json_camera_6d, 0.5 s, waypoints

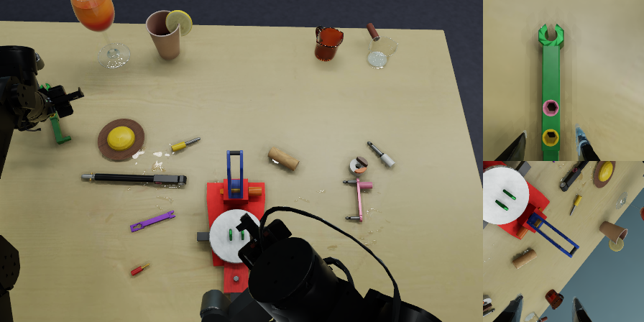R 28 103 505, -32 -24 92, -56 -73 -39, 32. L -406 -105 836, -20 -5 98, 92 -36 17, 35. Camera 746, 0 -42 -91
{"right": {"position": [0.028, 0.103, 0.505], "rotation": [-0.764, 0.638, -0.099, -0.561, -0.731, -0.389], "gripper": 0.032}, "left": {"position": [-0.406, -0.105, 0.836], "rotation": [-0.344, -0.932, -0.114, 0.918, -0.359, 0.170], "gripper": 0.035}}

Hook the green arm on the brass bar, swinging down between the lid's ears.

{"right": {"position": [0.029, 0.103, 0.505], "rotation": [-0.763, 0.639, -0.098, -0.561, -0.730, -0.390], "gripper": 0.032}, "left": {"position": [-0.411, -0.106, 0.860], "rotation": [-0.343, -0.933, -0.108, 0.918, -0.358, 0.171], "gripper": 0.033}}
